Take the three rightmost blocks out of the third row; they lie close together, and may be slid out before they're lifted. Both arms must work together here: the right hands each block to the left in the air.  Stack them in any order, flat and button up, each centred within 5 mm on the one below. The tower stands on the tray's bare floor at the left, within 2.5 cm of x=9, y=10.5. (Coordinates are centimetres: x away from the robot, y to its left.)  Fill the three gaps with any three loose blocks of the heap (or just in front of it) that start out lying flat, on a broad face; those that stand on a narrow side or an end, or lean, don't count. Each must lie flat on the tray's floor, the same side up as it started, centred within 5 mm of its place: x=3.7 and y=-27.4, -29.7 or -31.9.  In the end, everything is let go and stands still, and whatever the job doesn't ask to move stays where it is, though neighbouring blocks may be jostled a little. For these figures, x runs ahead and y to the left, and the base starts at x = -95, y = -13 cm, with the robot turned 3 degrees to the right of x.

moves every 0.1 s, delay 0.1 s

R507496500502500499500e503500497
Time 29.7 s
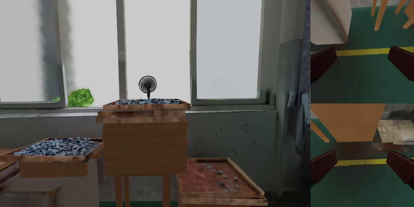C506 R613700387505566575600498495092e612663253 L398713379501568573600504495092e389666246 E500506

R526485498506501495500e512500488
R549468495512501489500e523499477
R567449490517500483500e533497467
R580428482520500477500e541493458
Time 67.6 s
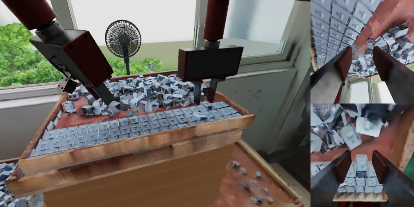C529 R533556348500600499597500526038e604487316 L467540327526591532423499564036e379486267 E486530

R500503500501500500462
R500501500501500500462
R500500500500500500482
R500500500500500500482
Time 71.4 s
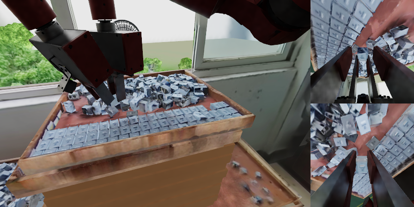C529 R473544335500600501577501436019e537496297 L467540327526591532423499564036e379486268 E486530

hold
L501502502
L502504504
L502504503
L501503501
L501503501
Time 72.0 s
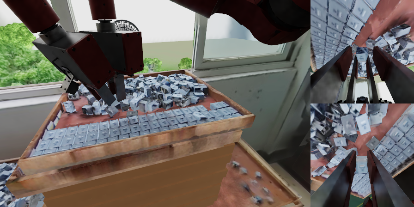C529 R473544335500600501577501436019e537496297 L467542329526591533423499564036e379487268 E486530

L501503501
L501503501
L501503501
L501503501
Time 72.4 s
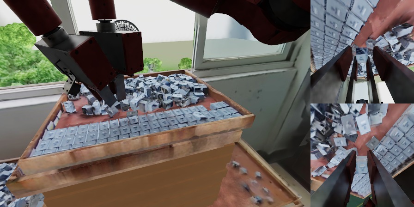C529 R473544335500600501577501436019e537496297 L468543329526591533423499564036e379487269 E486530

L501503501
L501502501500500500464
L500501500499500500464
L499500500500500500482
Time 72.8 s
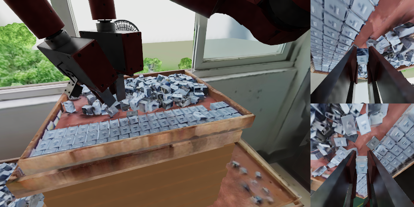C529 R473544335500600502577501436019e537496297 L468544329527591532423500564019e380487269 E486530

L500500500500500500482
L500500500500500500482
hold
hold
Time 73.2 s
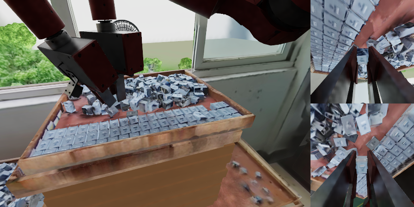C529 R473544335501600501577501436019e537496297 L468544329527591532423500564019e380487269 E486530

R500500500500500500515
R500500500500500500515
R500501500500500500506
hold
hold
